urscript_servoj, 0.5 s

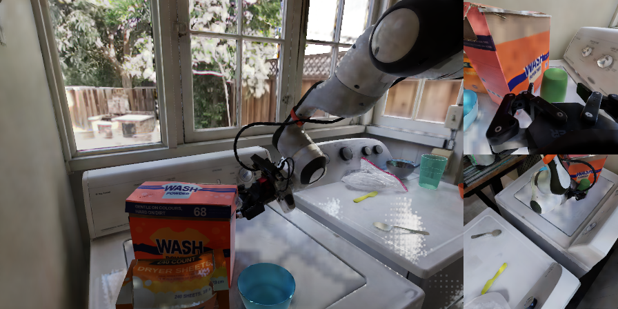R joints -3 48 2 -98 80 104 35, 628 222 99, 3 96 -28, 100 -3 -1, 85. Camera 34 437 465, 88 -36 -30, -38 -93 1
servoj([-0.0446, 0.8381, 0.0264, -1.7097, 1.3908, 1.8207, 0.6080])
rq_move(0)

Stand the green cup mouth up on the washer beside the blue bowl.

servoj([0.0021, 0.8824, 0.0463, -1.6695, 1.4192, 1.8913, 0.6049])
